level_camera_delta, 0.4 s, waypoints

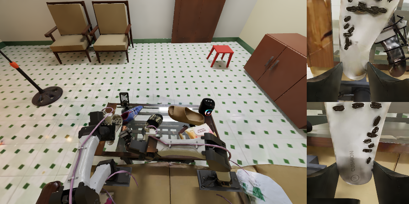R -43 748 212, -10 92 38, 99 11 1, 61. L -280 699 304, -1 89 45, 100 -1 3, 46. Camera 899, -1 76 65, 100 1 0

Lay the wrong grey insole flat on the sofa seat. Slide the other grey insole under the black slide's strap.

R578494436501420490485 L566485508517492502455
